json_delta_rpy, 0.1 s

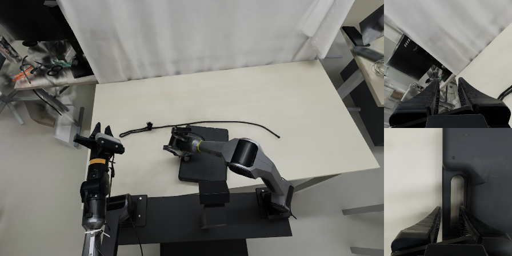R 233 58 60, 19 -7 -98, -16 -99 3, 26. L 238 332 321, 98 13 -16, -3 -67 -74, 28. Camera -102 25 956, 45 -1 -89, -5 -100 -1

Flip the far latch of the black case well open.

{"right": {"position": {"x": 0.4, "y": -0.1, "z": -3.7}}, "left": {"position": {"x": 0.0, "y": -0.4, "z": 0.0}}}
